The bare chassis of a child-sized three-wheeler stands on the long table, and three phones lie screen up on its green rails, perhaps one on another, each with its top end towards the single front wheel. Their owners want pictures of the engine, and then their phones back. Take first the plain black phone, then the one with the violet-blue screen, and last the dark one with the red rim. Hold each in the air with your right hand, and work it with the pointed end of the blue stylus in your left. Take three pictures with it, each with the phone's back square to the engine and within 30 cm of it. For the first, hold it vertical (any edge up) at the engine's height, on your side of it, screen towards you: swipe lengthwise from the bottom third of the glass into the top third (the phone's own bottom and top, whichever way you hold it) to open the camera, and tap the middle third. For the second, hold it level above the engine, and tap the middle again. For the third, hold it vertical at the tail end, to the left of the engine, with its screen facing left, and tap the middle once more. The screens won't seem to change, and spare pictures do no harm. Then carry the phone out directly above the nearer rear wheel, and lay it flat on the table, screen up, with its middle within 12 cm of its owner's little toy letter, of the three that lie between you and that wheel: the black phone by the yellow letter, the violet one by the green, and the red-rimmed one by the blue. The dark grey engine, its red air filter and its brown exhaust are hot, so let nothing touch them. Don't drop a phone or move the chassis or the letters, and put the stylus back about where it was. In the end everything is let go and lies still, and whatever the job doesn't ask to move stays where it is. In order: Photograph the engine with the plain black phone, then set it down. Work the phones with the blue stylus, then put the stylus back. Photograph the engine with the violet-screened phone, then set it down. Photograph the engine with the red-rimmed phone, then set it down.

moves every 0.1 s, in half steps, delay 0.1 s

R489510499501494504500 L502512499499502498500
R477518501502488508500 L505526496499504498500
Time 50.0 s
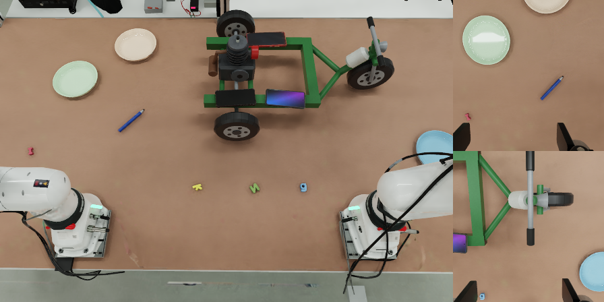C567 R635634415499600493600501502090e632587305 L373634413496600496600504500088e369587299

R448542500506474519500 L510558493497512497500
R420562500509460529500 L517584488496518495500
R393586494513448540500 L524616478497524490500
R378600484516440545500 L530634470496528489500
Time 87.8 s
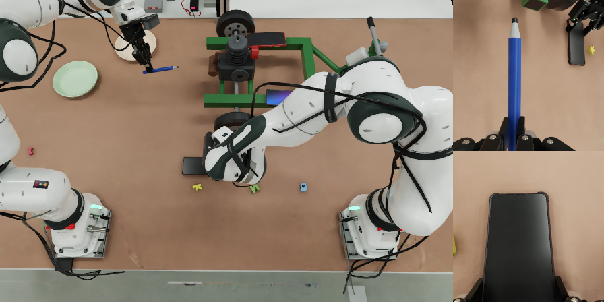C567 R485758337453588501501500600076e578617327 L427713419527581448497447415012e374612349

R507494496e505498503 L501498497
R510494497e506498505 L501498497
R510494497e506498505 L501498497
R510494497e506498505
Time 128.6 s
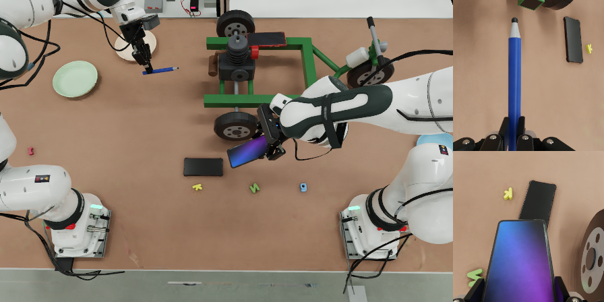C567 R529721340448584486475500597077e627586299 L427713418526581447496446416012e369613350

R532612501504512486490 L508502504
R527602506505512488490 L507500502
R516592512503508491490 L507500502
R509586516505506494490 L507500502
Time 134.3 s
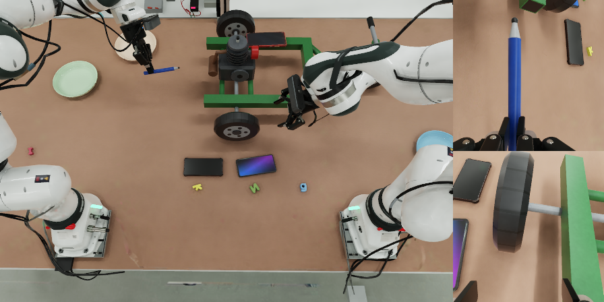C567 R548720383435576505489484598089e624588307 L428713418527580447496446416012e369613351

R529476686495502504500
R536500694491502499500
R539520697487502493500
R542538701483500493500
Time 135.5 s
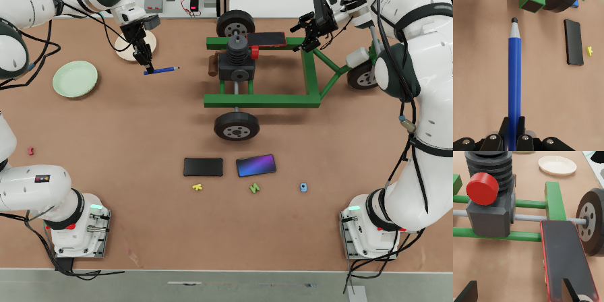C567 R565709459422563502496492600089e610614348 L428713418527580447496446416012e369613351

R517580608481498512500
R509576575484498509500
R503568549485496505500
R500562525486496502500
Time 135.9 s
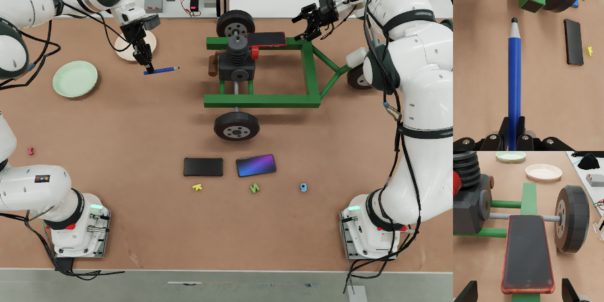C567 R568712472418557501497494600089e613627360 L428713418527580447496446416012e369613351

R497556511485496500500
R499554503485498498500
R501556497485498498500
R503558495485498498500
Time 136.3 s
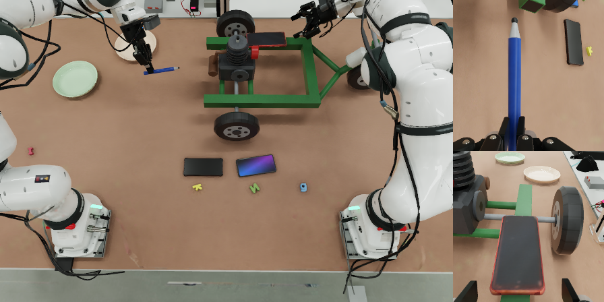C567 R567712475418557501496493600089e614631363 L428713418527580447496446416012e369613351

R505560494485498498500
R505558496487498498500
R504550499491498497500
R502538499495498497500
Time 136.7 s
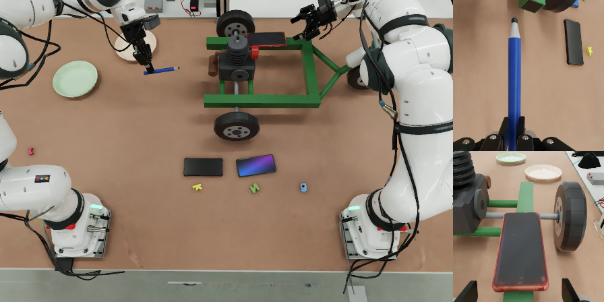C567 R568717474417556497496499600089e615634364 L428713418527580447496446416012e369613351

R498522501
R497506499
R499494498
R501492497
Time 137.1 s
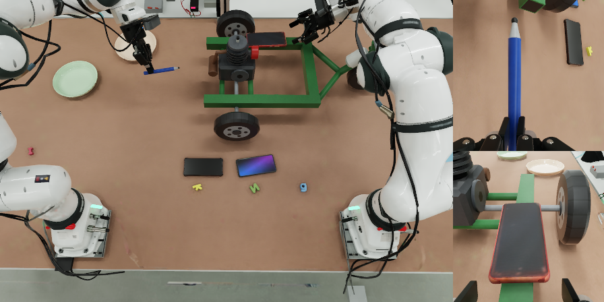C567 R567720475418557496495500600089e615637366 L428713418527580447496446416012e369613351

R503494495
R505496494
R504498492
R504498492
R504498492
R504498492
R502498493
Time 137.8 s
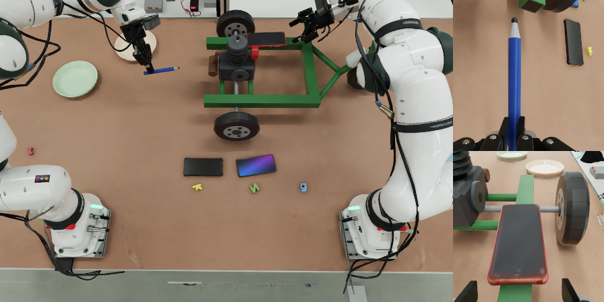C567 R567720475418557496495500600089e615637366 L428713418527580447496446416012e369613351

R502498493
R500498494
R499498496
hold
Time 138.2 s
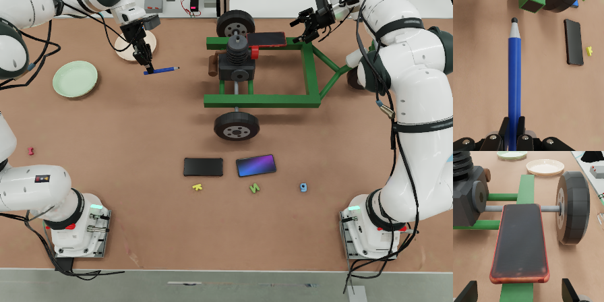C567 R568719474418557496496500600089e615637365 L428713418527580447496446416012e369613351

R495502497
R496502499
R496504499
hold
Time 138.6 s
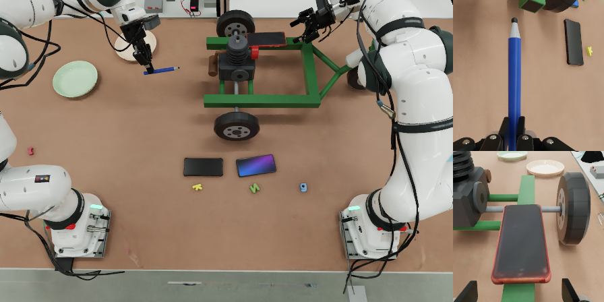C567 R568719474418557496496500600089e615636365 L428713418527580447496446416012e369613351

hold
hold
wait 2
R473502500
R447502498
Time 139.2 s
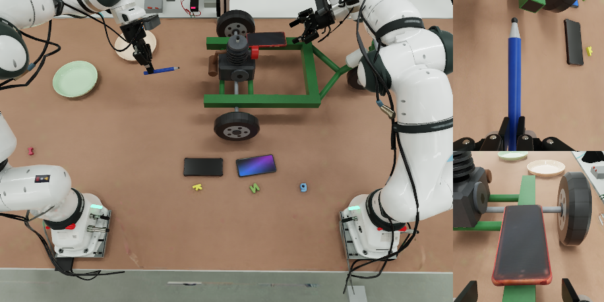C567 R567719474418557496495501600089e614636365 L428713418527580447496446416012e369613351

R448502500
R441506500
R446506502
R459506504
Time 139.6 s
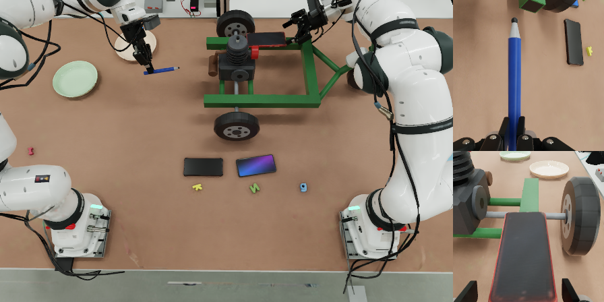C567 R559720473418557495493499600089e612636364 L428713418527580447496446416012e369613351

R464508505
R469510508496506501500
R475510508496506499500
R480514508496506499500
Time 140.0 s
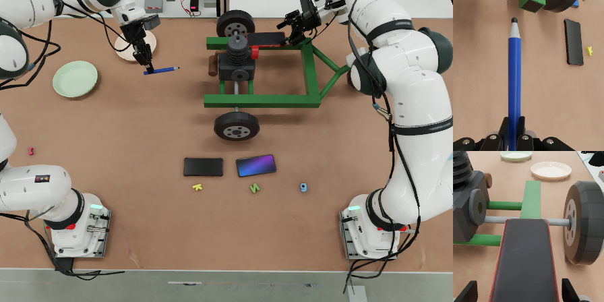C567 R554721472418557495493498600089e610636364 L428713418527580447496446416012e369613351

R482518510496506499500
R487518510496506501500
R489522512496506501500
R490526514496506501500
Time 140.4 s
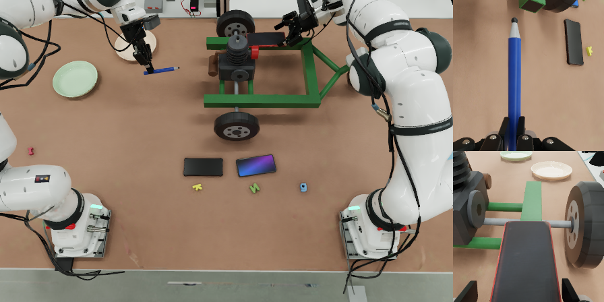C567 R551722471418557495493499600089e609637364 L428713418527580447496446416012e369613351

R492524513496506501500
R492524515
R494524514
R495520516
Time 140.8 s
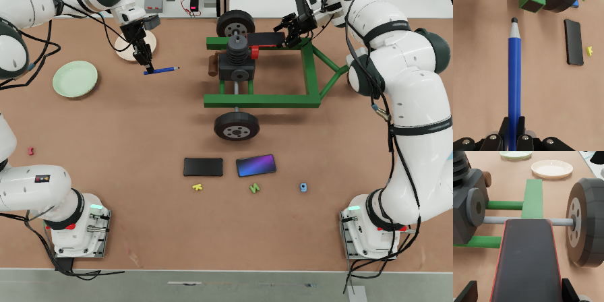C567 R551723471418557495493499600089e609637364 L428713418527580447496446416012e369613351

R495520516
R495518516
R495516516
R495514516
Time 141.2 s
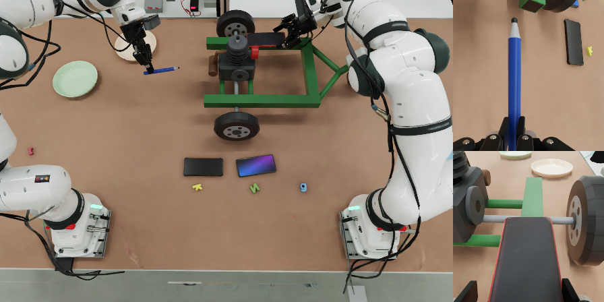C567 R551724471418558495493499600089e609637364 L428713418527580447496446416012e369613351

R495512516
R495510516
R492504515
R494500514
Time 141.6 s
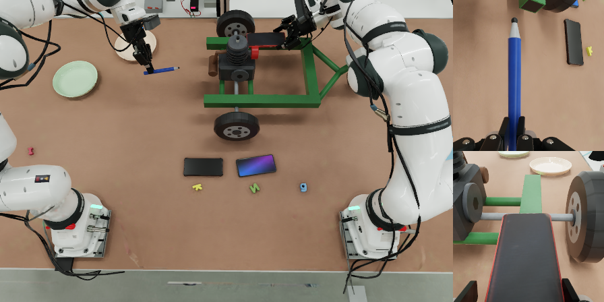C567 R551726471418557496495500600089e609638364 L428713418527580447496446416012e369613351

R497498511
R500496506
R503496503
R504496501
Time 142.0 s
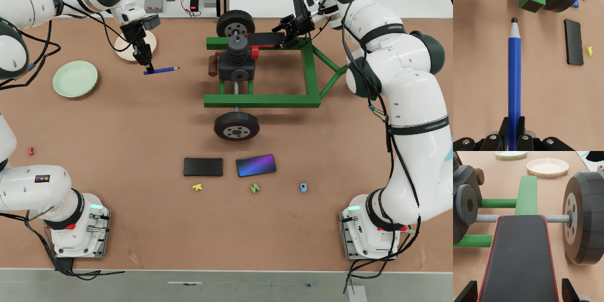C567 R550726473418557496496500600089e609640365 L428713418527580447496446416012e369613351

R504498499
hold
hold
hold
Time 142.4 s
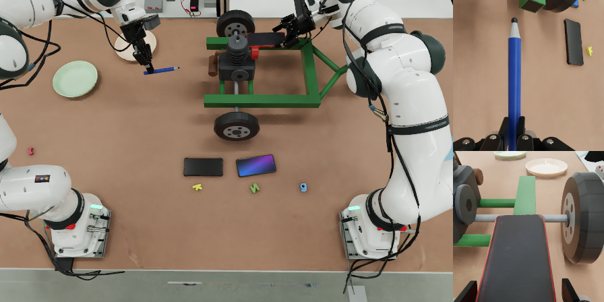C567 R550726473418557496496500600089e609640365 L428713418527580447496446416012e369613351

R501500496
R501500496
R501500496
R501500496
R501500496
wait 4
R501500497500500500471
R502500499500500500471
R502500499500500500471
R502500499501500497485
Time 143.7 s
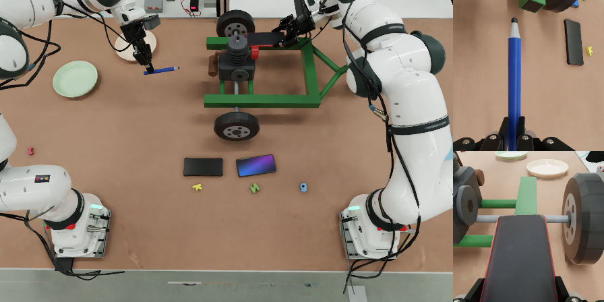C567 R550726473418557496496500600076e609640365 L428713418527580447496446416012e369613351

R502500499501500497485
R502500499501500497484
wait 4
R502494499 L501498497499498498490
R502488499 L505498494499496498490
R511466495503496497490 L512494484494492495490
R517446488506494494490 L518492476492488494490
R535410470512486486490 L531488459484480490490
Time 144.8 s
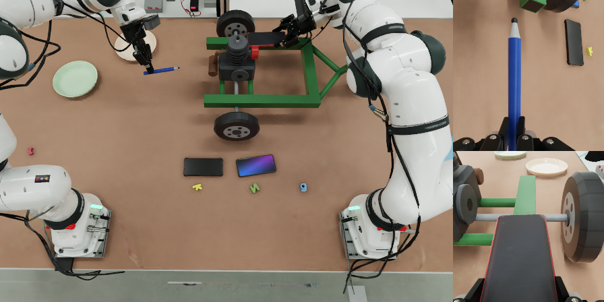C567 R552725474419558497496499600076e609638364 L428713418527580447497445416012e369613351

R548382452517478482490 L543484443481474485490
R556356424520470477490 L554480424473468481490
R561344401522464476490 L557474413468464479490
R552344379523460474490 L563468405466458477490
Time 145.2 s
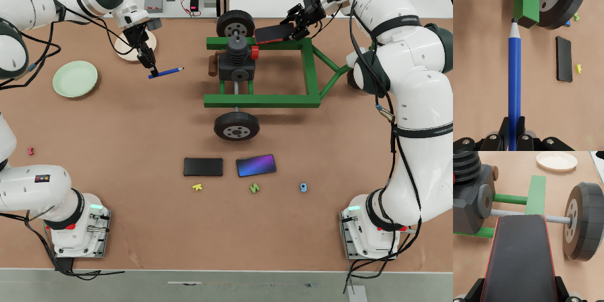C567 R559712470426567494486492599076e609629359 L434712413536573442502437422012e368613350

R541350364523456474490 L566466398463454476490
R517364348525454471490 L571466392459450477490
R498374339524450469490 L576468388457446476490
R466396337529448466490 L582472386452444475490
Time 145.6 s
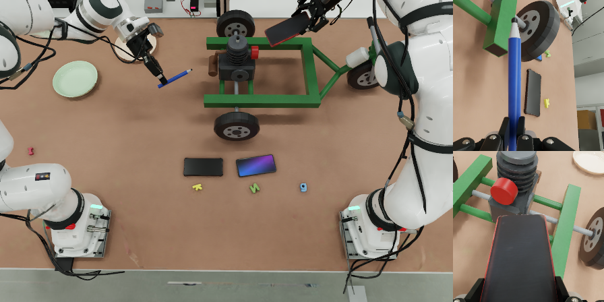C567 R566688452442581488460485590076e610608342 L448708399559551437507420441012e366610348

R444412341535446464490 L585476383449442476490
R414442353542446462490 L586484385446442475490
R393466359546446460490 L584488388445444477490
R373494376550450459490 L581494397447446477490
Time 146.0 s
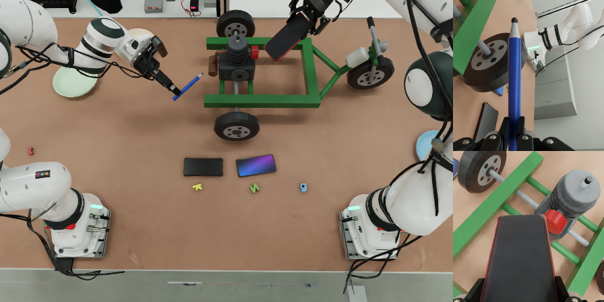C567 R558679433462592489436482575076e612596325 L461704385577526442505406465012e365608345

R361512390551454461490 L577498405449448478490
R354528407552460465490 L572504417454450479490
R353536420552462467490 L567510427456452480490
R360540433552464471490 L563516439459456482490
